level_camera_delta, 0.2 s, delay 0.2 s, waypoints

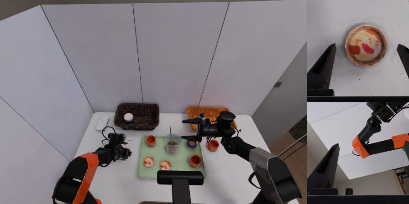R 129 579 387, -99 5 9, 2 95 -30, 88. L -196 820 401, 12 86 49, 97 0 -23, 84. Camera 858, -2 71 70, 100 2 0

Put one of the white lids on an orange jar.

R501495499487499509501 L500516503499500500500
